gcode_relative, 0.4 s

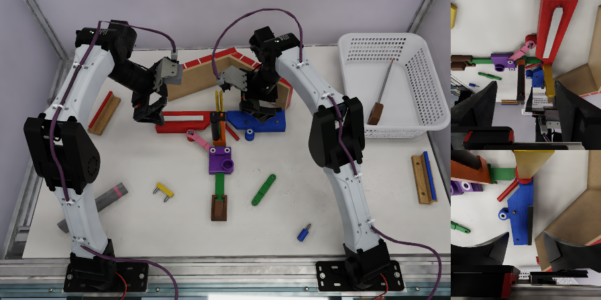R 451 -84 72, 4 36 -93, 100 1 4, 81. L 385 167 173, 0 -64 -77, 100 -1 0, 87. Camera -177 -14 929, 50 3 -87, 0 -100 -3

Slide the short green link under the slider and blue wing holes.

T1 G91 G1 X-26.5 Y-2.9 Z15.6 A-2.5 B5.0 C-14.5 S79.8
T2 G91 G1 X0.0 Y0.0 Z0.0 A0.0 B0.0 C0.0 S87.6
